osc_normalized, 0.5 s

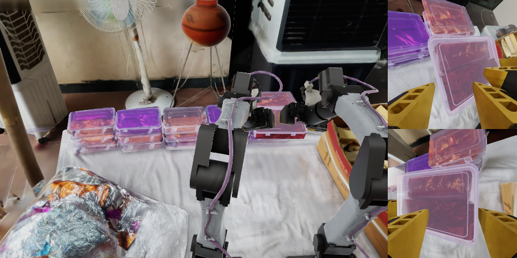R 375 -146 212, 54 26 -80, 0 -95 -31, 80. L 377 -30 208, 44 -55 -71, -33 -83 44, 60. Camera -354 219 855, 74 -4 -67, -5 -100 0

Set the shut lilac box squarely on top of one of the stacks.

[0.074, -0.077, 0.060, -0.002, -0.013, -0.053, -0.70, 0.081, -0.080, 0.059, 0.003, -0.014, -0.013, -0.29]
